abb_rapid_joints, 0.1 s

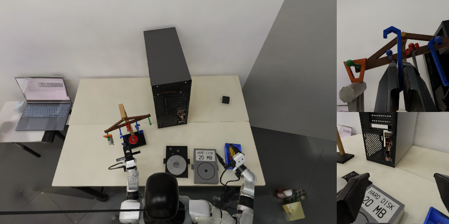R joints 17 -63 -28 4 63 -1 51, 280 -297 186, 85 52 -8, 52 -85 4, 81. L joints -8 4 6 -17 13 -27 15, 300 187 266, 70 15 70, 31 -94 -11, 4. Camera -83 -37 1147, 53 2 -85, -1 -100 -3
T_ROB_R: MoveAbsJ [16.8,-63.1,-28.1,4.0,63.3,-0.7,51.3], vmax, fine, tool0;
T_ROB_R: g_MoveTo 80.8;
T_ROB_L: MoveAbsJ [-8.5,4.3,5.6,-17.2,13.4,-26.6,15.2], vmax, fine, tool0;
T_ROB_L: g_MoveTo 4.4;

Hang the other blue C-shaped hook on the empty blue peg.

T_ROB_R: g_MoveTo 81.5;
T_ROB_L: MoveAbsJ [-14.7,6.4,7.4,-8.9,12.2,-28.2,15.7], vmax, fine, tool0;
T_ROB_L: g_MoveTo 0.0;
